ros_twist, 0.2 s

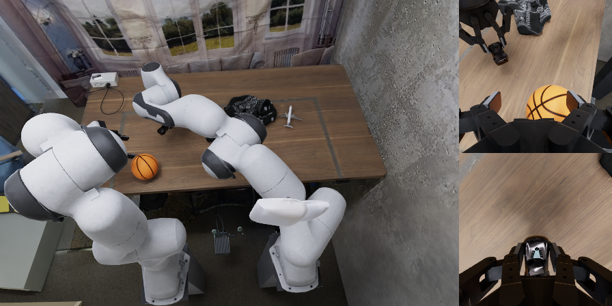R 593 245 106, -5 2 -100, -67 -75 1, 35. L 425 375 183, 28 -64 -72, -93 -36 -4, 85. Camera -200 2 1129, 51 -3 -86, -8 -100 -1

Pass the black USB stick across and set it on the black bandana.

right_twist: {linear: {x: -0.025, y: -0.037, z: 0.060}, angular: {x: 0.01, y: -0.01, z: -0.55}}
right_gripper: {position: 0.000}
left_twist: {linear: {x: 0.086, y: -0.066, z: 0.046}, angular: {x: 0.01, y: 0.01, z: -0.17}}
left_gripper: {position: 0.085}
